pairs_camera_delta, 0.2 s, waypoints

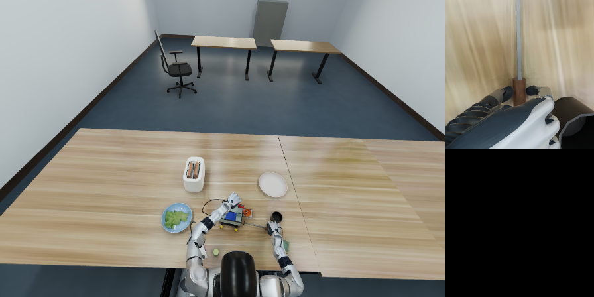R 288 514 1078, -22 56 80, 24 -76 60, 16, tips 5 82 132, 6 112 133, -5 80 89, -20 82 88, -33 86 82. L 87 344 1058, 14 52 84, 68 -67 30, 26, tips -4 79 132, -6 120 132, 7 81 87, 20 83 85, 34 87 79. Camera 1147, 3 -68 -74

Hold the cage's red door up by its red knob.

R: position x=-2 y=+4 z=+2 rotation rx=-0.4 ry=-0.2 rz=-0.6 grip=+13 thumb thumb_x=+1 thumb_y=-3 thumb_z=+1 index index_x=+1 index_y=+5 index_z=+1 ring ring_x=+0 ring_y=+0 ring_z=+0 | L: position x=-20 y=+8 z=-21 rotation rx=-0.9 ry=+3.1 rz=+2.1 grip=+4 thumb thumb_x=+0 thumb_y=+1 thumb_z=+0 index index_x=+0 index_y=-1 index_z=+0
